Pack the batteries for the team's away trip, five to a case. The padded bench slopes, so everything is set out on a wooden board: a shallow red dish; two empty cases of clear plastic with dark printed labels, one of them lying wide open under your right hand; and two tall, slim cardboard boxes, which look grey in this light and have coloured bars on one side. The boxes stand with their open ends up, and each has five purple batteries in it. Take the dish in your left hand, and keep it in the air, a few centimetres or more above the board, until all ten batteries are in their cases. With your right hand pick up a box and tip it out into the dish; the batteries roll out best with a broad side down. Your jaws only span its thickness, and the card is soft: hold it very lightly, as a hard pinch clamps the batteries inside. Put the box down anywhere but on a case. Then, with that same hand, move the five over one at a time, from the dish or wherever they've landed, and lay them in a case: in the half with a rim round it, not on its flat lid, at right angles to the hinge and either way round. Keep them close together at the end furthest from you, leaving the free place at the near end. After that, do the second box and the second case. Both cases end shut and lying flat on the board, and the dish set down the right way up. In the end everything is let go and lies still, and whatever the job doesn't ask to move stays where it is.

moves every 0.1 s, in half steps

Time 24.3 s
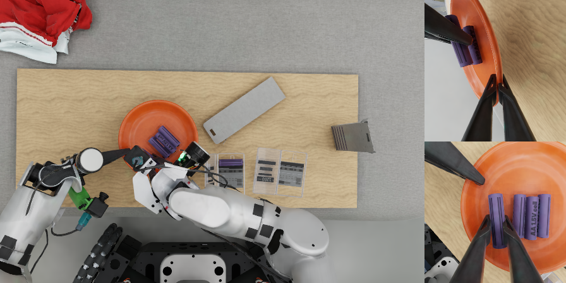C592 R478686242455581537564500577013e540649210 L467690244578556527448583480004e424650194

R585480482508454504490
R605498478508448504490
R609504478510446505490
R613510474510444503490
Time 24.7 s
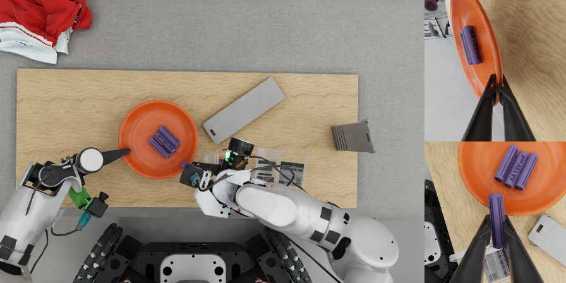C592 R496684238441577524533496594013e561645208 L467690244578556527448583480004e424650194

R615510474508442504490
R587540483506456502490
R560570491504474500490
R526570491500488500490
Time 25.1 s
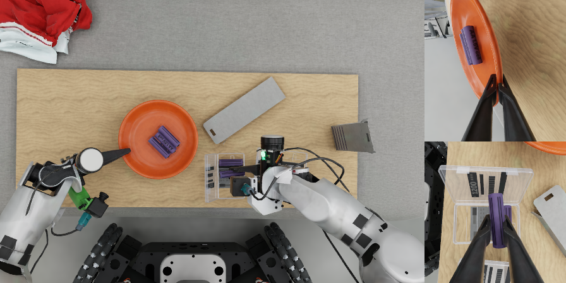C592 R515694235434574507499491600013e570641204 L467690244578556527448583480004e424650194

R506560496
R498532498
R498508498
hold
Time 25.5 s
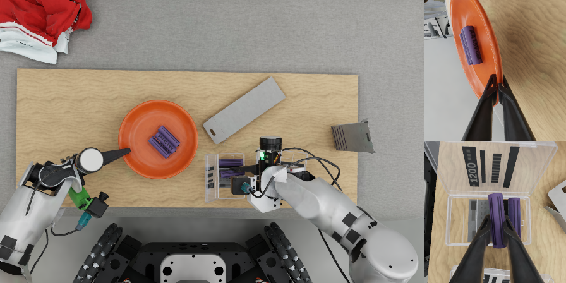C592 R516700234434575506499491600013e568644204 L467690244578556527448583480004e424650194

hold
R498506498500502502490
R496514498500506502490
R500518498
R502518498
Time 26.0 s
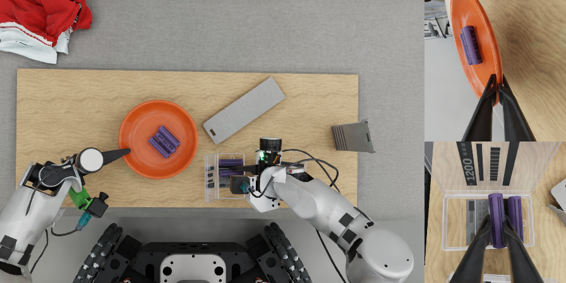C592 R516702234433574508502491600013e566645204 L467690244578556527448583480004e424650194

R500514506
R497508512
R497502512e489492519
R498500508e493490518
